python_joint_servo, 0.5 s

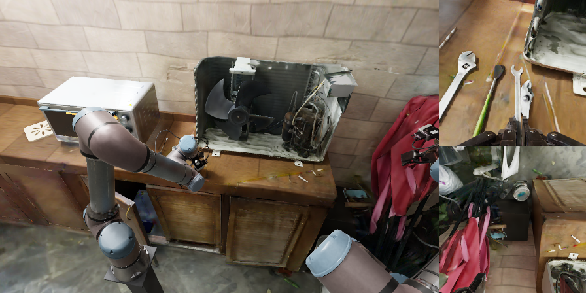R joints 45 -128 111 -95 -70 -42, 371 -535 422, 49 -1 -87, -1 100 -2, 88. L joints 54 -74 128 -166 -67 134, 570 362 65, 50 13 -86, 26 -96 0, 9. Camera -341 33 1069, 71 14 -69, 19 -98 0
right.servo_j([0.779, -2.226, 1.934, -1.658, -1.229, -0.734])
right.gripper.move(0.088)
left.servo_j([0.948, -1.288, 2.233, -2.891, -1.163, 2.346])
left.gripper.move(0.009)

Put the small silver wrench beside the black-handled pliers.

left.servo_j([0.861, -1.222, 2.254, -3.044, -1.203, 2.496])
left.gripper.move(0.000)
